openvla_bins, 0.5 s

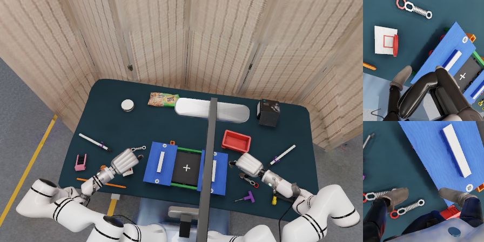R 266 239 1075, -26 38 89, -73 -67 7, 43, tips 14 91 126, 5 130 152, -8 77 94, -25 82 78, -43 75 77. L -227 192 1081, 32 30 90, 81 -58 -10, 43, tips 22 90 124, 44 127 144, 34 76 79, 51 74 70, 61 80 51. Camera 1205, 2 -46 -89

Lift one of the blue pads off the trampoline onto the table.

83 128 141 110 116 66 104 128 128 128 128 128 128 128 128 128 128 128 128 128 128 128 169 121 139 149 121 195 106 128 128 128 128 128 128 128 128 128 128 128 128 128 128 128
